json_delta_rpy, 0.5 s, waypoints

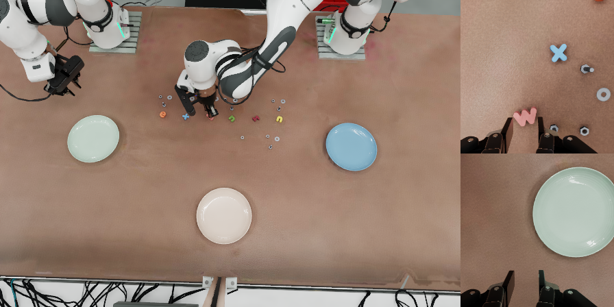R 361 -530 174, 0 1 -100, 88 -47 0, 32. L 373 -59 47, 3 1 -100, -88 -47 -3, 32. Camera 870 25 1033, -31 0 -95, -2 100 1

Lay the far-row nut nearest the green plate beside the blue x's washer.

{"right": {"position": {"x": 0.1, "y": 0.1, "z": 0.0}}, "left": {"position": {"x": 78.6, "y": 122.7, "z": 2.3}, "rotation": {"roll": -0.7, "pitch": 1.8, "yaw": -1.2}, "grip": 0.36}}
